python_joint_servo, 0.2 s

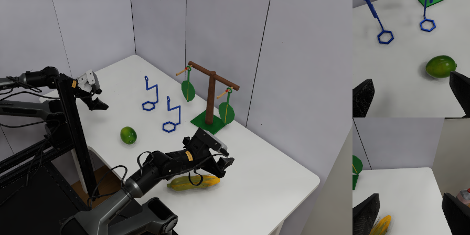R joints 0 25 -30 -14 32 14, 214 -334 313, 91 -11 -39, -12 -99 1, 82. L joints -21 26 -16 2 38 0, 168 251 189, 68 -24 -69, -35 -94 -2, 100. Camera -341 -748 1080, 50 54 -68, 74 -68 0
right.servo_j([0.005, 0.444, -0.525, -0.238, 0.559, 0.240])
right.gripper.move(0.082)
left.servo_j([-0.364, 0.448, -0.284, 0.027, 0.665, 0.005])
left.gripper.move(0.100)

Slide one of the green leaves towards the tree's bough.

right.servo_j([-0.019, 0.578, -0.524, -0.224, 0.379, 0.184])
right.gripper.move(0.074)
left.servo_j([-0.521, 0.557, -0.239, 0.155, 0.544, -0.167])
